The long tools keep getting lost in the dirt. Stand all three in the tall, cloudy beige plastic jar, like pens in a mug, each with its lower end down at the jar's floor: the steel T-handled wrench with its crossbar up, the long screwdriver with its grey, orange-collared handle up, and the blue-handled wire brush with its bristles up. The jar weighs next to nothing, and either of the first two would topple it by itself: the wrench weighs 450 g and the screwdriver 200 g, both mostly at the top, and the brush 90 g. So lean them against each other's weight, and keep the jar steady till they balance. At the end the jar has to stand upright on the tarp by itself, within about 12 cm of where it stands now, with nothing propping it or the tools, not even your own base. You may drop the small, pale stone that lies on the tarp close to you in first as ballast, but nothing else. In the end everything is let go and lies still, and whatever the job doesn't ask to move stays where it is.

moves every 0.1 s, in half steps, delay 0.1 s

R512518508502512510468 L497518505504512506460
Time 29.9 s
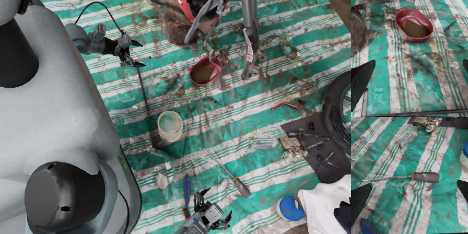C568 R544732265558560555568501427102e433641184 L470728412580558516519502402102e338647360

R526536515505524521468 L493536510506524510460
R531538524506528523477 L489544517510526512460
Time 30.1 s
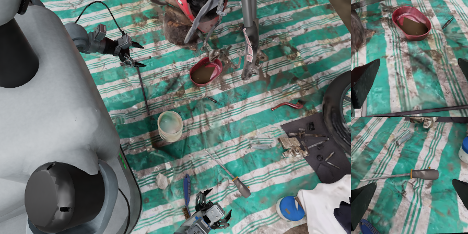C568 R546735266558564550561507421076e434645186 L470731413579560510510504401072e339647365

R534540521506528523494 L488548516509526513473
R531538524506528523500 L488544514506528514485
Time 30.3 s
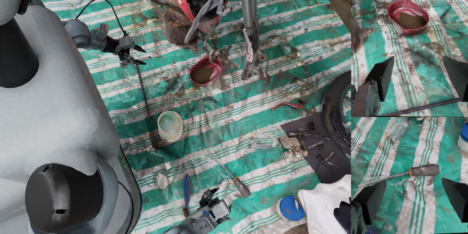C568 R550740268557568546552513415071e435652190 L469736414577564505500508400052e340646372

R531538522505528525500 L489544517509528513494
R531536524505528525500 L489544517509526513500
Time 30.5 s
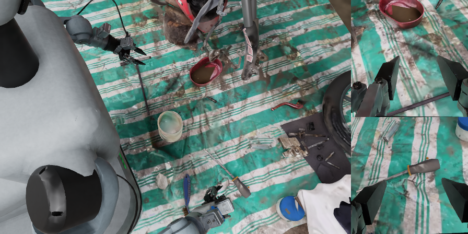C568 R553745270555574539538520410071e437661197 L468742416573568498487511401046e343646380

R534534521506528523500e540554537 L487544513507526512500
R530534521506528523500e547546532 L488540516509528513500
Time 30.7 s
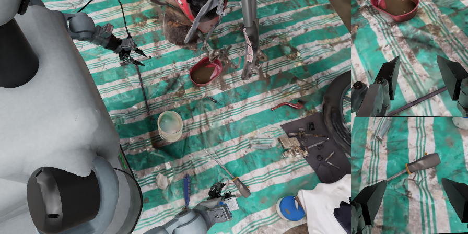C568 R555748272553576537529525407071e439665200 L467745417571570494479513403046e345645385

R527536518504526524500 L485542517508528515500
R527534522504528524500 L488538516507528512500
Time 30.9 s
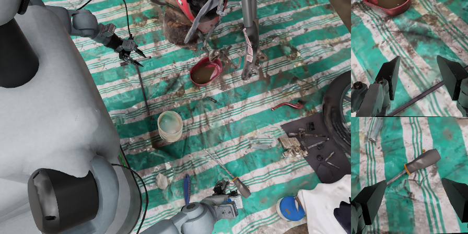C568 R558751273549581533517528405071e443671205 L465749418566574489468514406046e347645391

R527532522505528525500e550546547 L488538516507526512500
R531528520505528525500e572528522 L483540516509526513500
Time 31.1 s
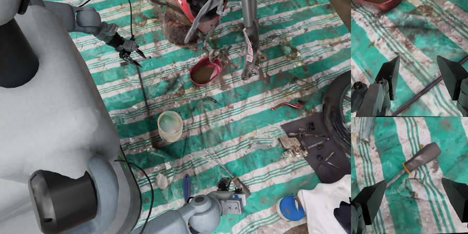C568 R560755276544585530504531405071e448675210 L464753419561578485459515410046e351644396

R530530512501526525500 L485538517509528513500
R525530517503526526500 L484536514506528514500
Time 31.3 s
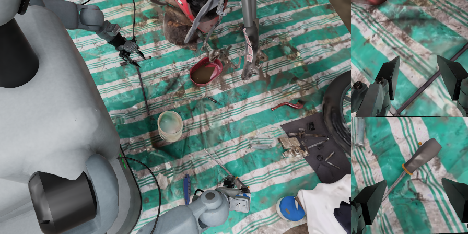C568 R563758276539588526492531405071e454679214 L462757420555581481449515415046e354644400

R522528520505526527500e564526543 L486534515507528512500
R524528514502526528500e568520538 L485534517507526512500
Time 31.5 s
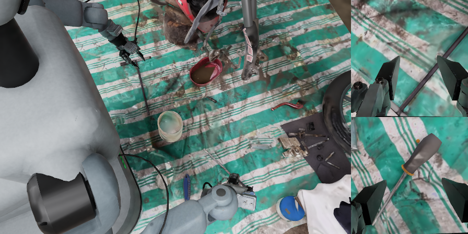C568 R564761278532592524479532407071e460682219 L461760422550584478440515422046e358645404

R522526513500526527500 L485534517507526512500
R522524515501526525500 L488532516509528513500
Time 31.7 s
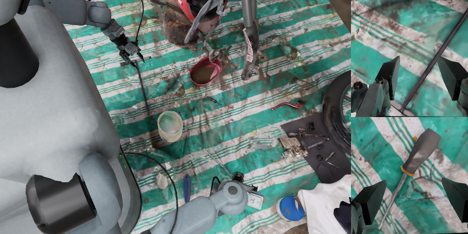C568 R567763279525594521468529410071e466684224 L459764423543587475432514428046e361646407

R517524520503526526500e568506534 L487532513509528513500
R518524513502528528500e576496518 L488530512507526512500
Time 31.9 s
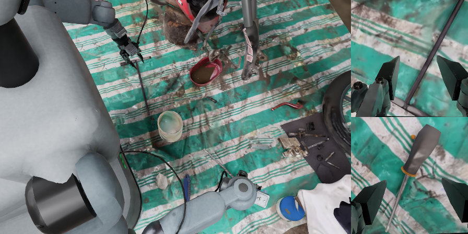C568 R568766282516597521453526415071e474685229 L457768424534590474422512438046e366647410

R518524504499526529500 L487532513507526512500
R512526508500526527500 L489532513507528512500
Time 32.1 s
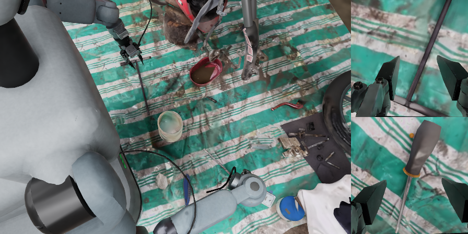C568 R569768282510598519446521419071e479685231 L455770426529592474417510445046e368649411

R510526512502526528500e565490526 L491532509505528512500
R505516507501516516500e552484494 L497518505504514506500
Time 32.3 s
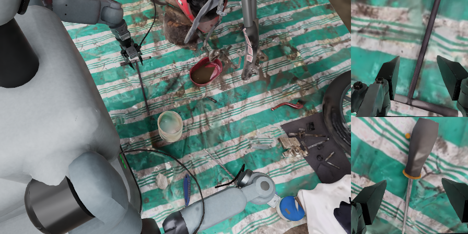C568 R570770284501598520436516425071e486684234 L454774427522594473411507455046e372651412

R507516495497512514500 L498516504504512506500
R499520502500516518500 L495520502505518509500
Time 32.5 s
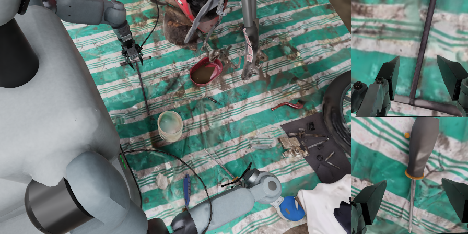C568 R570772284498598519433513427071e489683235 L453775427519595474410506458046e374652412

R504518506500516518500e544486511 L500520500503516508500
R501512503499510511500e533484492 L500512500501508503500
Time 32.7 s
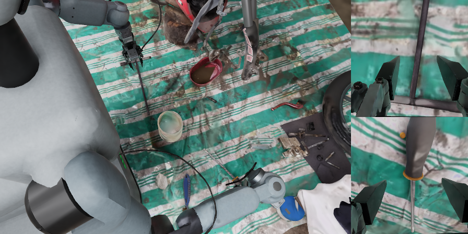C568 R570773285493597521428510432071e493682236 L453777427514595474407504464046e376654412

R502510492496508507500 L500510500501508503500
R498514499499510511500 L497514501502510505500
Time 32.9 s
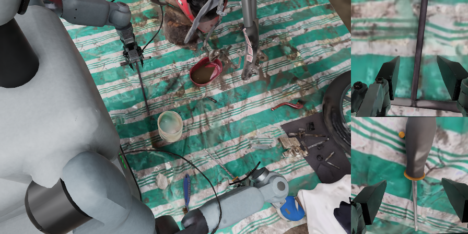C568 R571774284491598520426507434071e496681236 L452778427513596474406503466046e378655412

R499514502501510512500 L504514497502512505500
R500514504501512512500e530488506 L501514498504512506500
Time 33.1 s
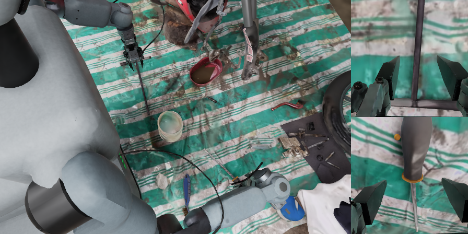C568 R571775285488597520423504436071e498680237 L453779427509596474405501470046e380656412

R499514502499512511500e530486499 L501512498503510504500
R501508494497504505500 L501508498502506501500
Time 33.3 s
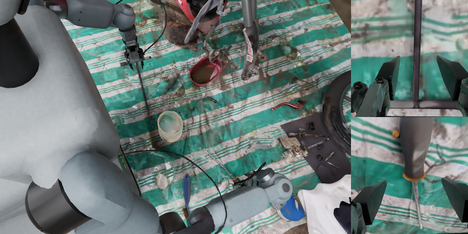C568 R570777285485597521420501440071e501679237 L453781427507597475403500474046e381657412

R500504496
hold
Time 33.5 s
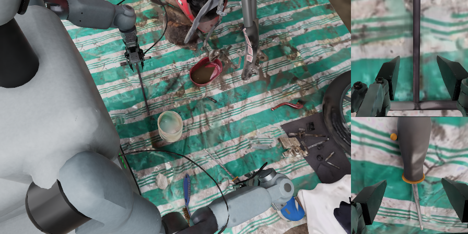C568 R570777285484597521420500440071e501679237 L452781427507597475403500475046e381657412

hold
hold
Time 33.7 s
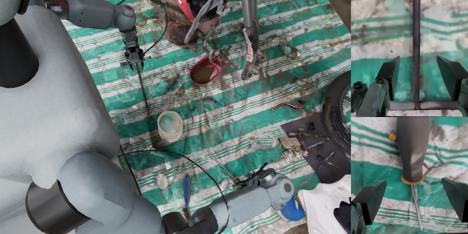C568 R570777285484597521420500440071e502679237 L453781427507597475403500475046e381657412

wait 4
R503504499 L500504500
R504510497 L500508500
R502510496 L500508500
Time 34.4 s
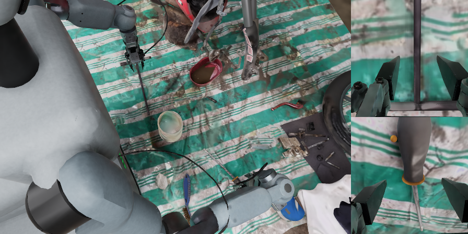C568 R571778285485597521420500440071e502679238 L453782427507597476403500475046e382657412

R501512498 L500508500
R503514499e512490493 L500508500
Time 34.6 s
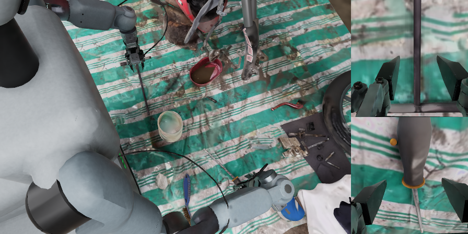C568 R571779284485597521420500440071e503678238 L453782427507597476403500475046e382658412

R500512500e514490489 L498508499
R499512493 L500508500
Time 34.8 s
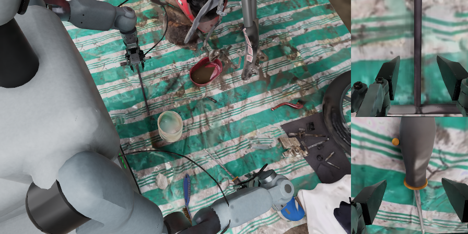C568 R571780285485596521420501440071e504678237 L453783427507597475403500475046e382658412

R499514497 L500510500
R500510500 L501506498
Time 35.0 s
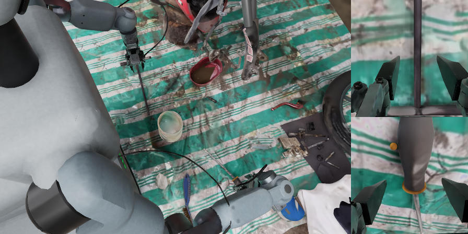C568 R572781284485597521420500440071e504677237 L453784427507597476403500475046e383659412

R497512501 L498508499
R497514505 L500508500
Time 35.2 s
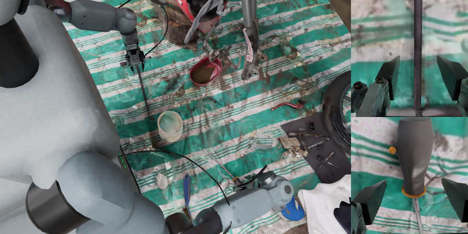C568 R572782284485597521420500440071e505677237 L453785427507597476403500475046e383659411

R496512504 L498508499
R496512504e508494497 L500508500
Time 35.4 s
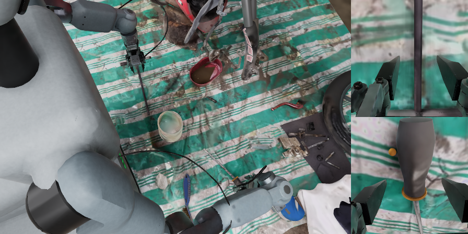C568 R572783284485597521420500440071e505677237 L453786427507597475403500475046e384660411

R498514504e510494498 L500510500
R499512497 L500508500
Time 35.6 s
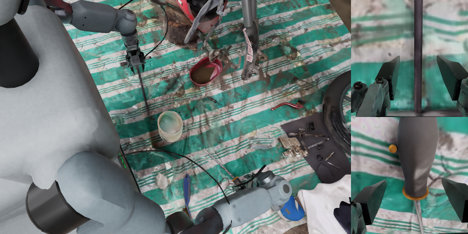C568 R571785285485596521420501440071e506676238 L453787427507597476403500475046e384660411

R499512497 L498506499
R497514501 L500508500
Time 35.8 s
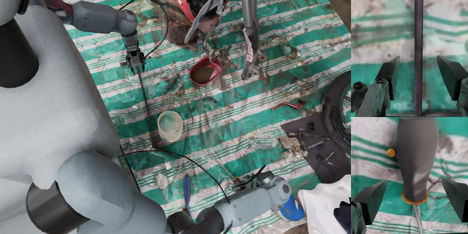C568 R572786284485597521420500440071e506676238 L453787427507597476403500475046e384661410

R496512503 L501508498
R496506504 L498506499
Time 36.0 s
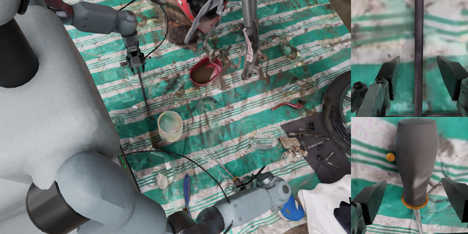C568 R571787284485597521420500440071e506676238 L453788427507597475403500475046e385661410

R498502504 L498508499
R500500500 L500500500
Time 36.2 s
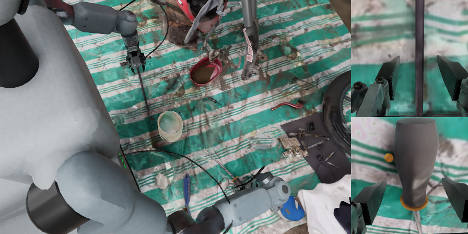C568 R571787284485597521420500440071e507676238 L453788427507597475403500475046e385661410

hold
L498498499
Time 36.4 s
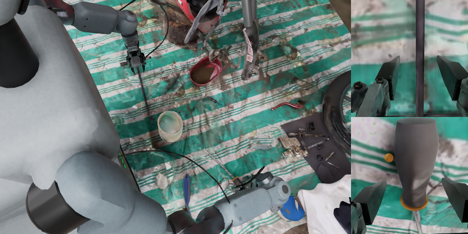C568 R571787284484597521420500440071e507676238 L453788427507597475403500475046e385661410

hold
hold
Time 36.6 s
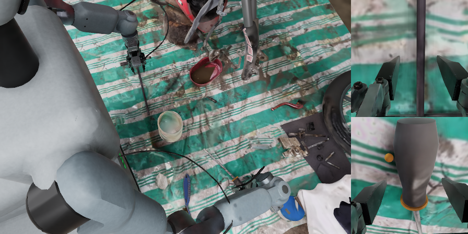C568 R571787284484597521420500440071e507676238 L454788427507597475403501475046e385661410

hold
hold
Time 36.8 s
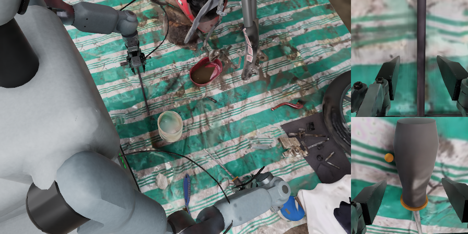C568 R571787284484597521420500440071e507676238 L453788427507597475403501475046e385661410

hold
hold
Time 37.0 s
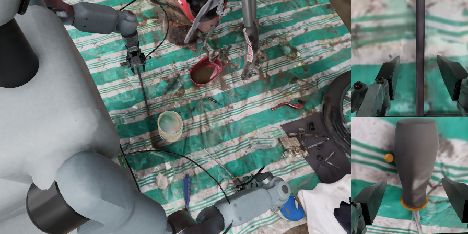C568 R571787284484597521420500440071e507676238 L453788427507597475403500475046e385661410

hold
R500500500500500500460 L500500500500500500460
R500500500500500500460 L500500500500500500460
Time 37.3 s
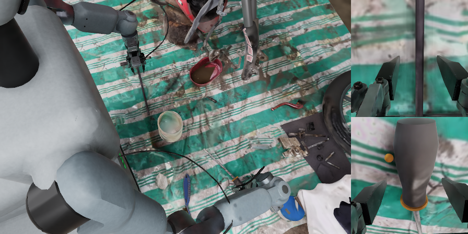C568 R571787284484597521420500440060e507676238 L453788427507597475403500475035e385661410

R500500500500500500460 L500500500500500500465
R500500500500500500460 L500500500500500500484
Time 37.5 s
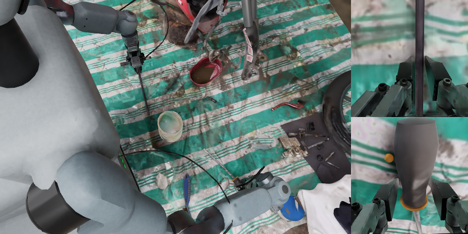C568 R571787284484597521420500440034e507676238 L453788427507597475403500475010e385661410

R500500500500500500467 L502500501500500500491
R500500500500500500467 L502500501500500500490
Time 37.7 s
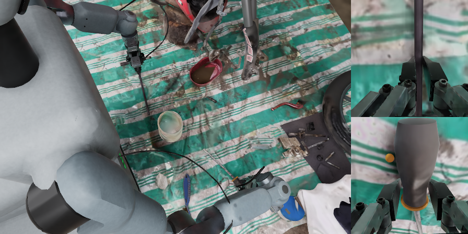C568 R571787284484597521420500440034e507676238 L453788427507597475403500475010e385661410

R500500500500500500467 L502500501500500500490
R499474502504492493490 L502470501504504496490
R498448504506484487490 L504440502511506492490
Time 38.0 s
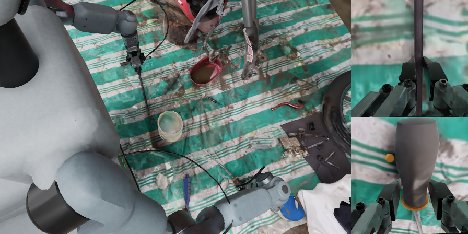C568 R571786284485597521421502438034e505676236 L453786426507597476403501475010e382659411

R497442505510476480490 L511428501518510486490
R496448512512470477490 L521430493521514484490
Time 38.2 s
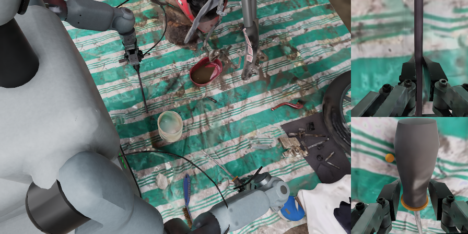C568 R571780284490597523427509432034e502676230 L453779429511598483403507478010e377654413

R488454516512468477490 L522434486521514484490
R485454517510468476490 L527434486521512484490
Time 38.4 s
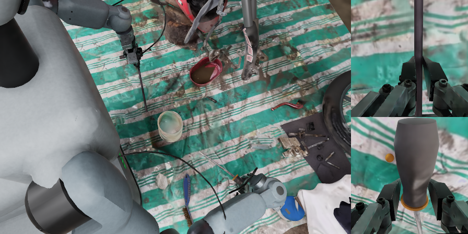C568 R570775285495596526436517425034e498676224 L454773428515598491402513483010e372648414

R478454522510468476490e478474431 L530434488521512484490
R473454527512468477490e483468431 L533436487521514484490
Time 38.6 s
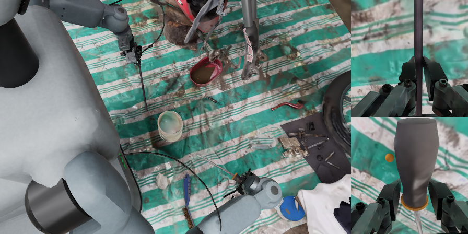C568 R569770288502595530449527418034e495673216 L458765428521598500403521489010e368641416

R468454529511468478490 L535436488522514482490
R464454531511470478490 L534438486522512482490
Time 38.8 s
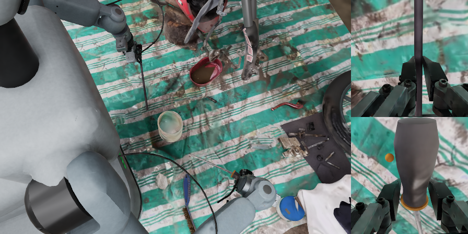C568 R566765291506594534460534415034e493670211 L461759428527596508404528495010e366636417

R460450536512468477490 L535438484521512484490
R457450537513468478490e496452440 L537438483520512483490
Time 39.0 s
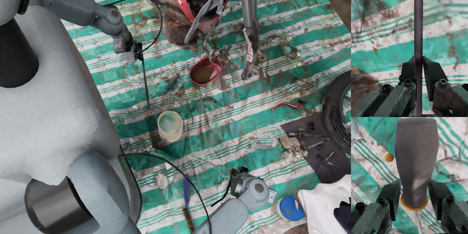C568 R564762293509592537470538413034e492668207 L463755427531594513405532500010e365632418

R452450539512468479490e506446443 L539436484520512481490
R451452536510468480490 L537434485522512482490
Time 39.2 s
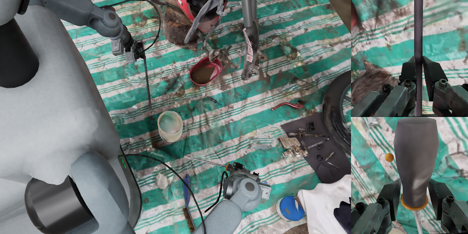C568 R560757297512590543483544412034e491663201 L467749426538591519407537506010e364628419

R446450542512468479490 L535434479521512484490
R445450540512468479490 L538434477520512481490
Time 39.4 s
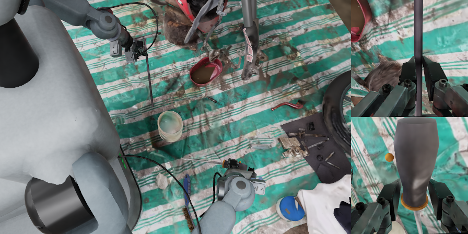C568 R556752301514587548497549413034e491660197 L469743425543587525410541513010e364625420

R443450539510468480490e512448461 L541432476519514480490
R442450541512468481490e520444465 L539432475519514480490
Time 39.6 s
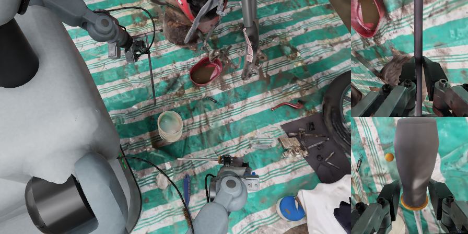C568 R550747304515584552510551415034e491655194 L473737423550582528414546520010e364622421

R442448541512466479490 L539432475519514480490
R440448540512468479490 L539432470519514480490
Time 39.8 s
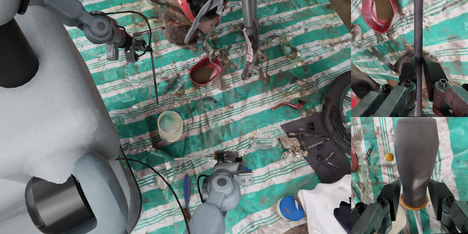C568 R546742308515580558525554419034e492650191 L477730422557576532418550527010e365619422

R437450538512468481490 L539432466519514480490e492496494
R437450538512468481490 L539432461516516481490e487502489
